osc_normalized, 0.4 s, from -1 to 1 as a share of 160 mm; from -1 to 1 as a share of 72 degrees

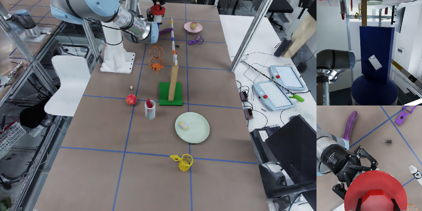R 323 195 393, 0 0 -100, 80 -60 0, 53. L 323 191 328, 29 -89 34, 95 31 0, 65. Camera 406 -1129 996, -2 57 -82, 100 7 2

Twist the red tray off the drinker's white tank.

[0.004, -0.002, 0.141, -0.001, 0.000, -0.002, 0.70, -0.005, 0.000, 0.011, -0.004, -0.002, -0.001, 0.44]
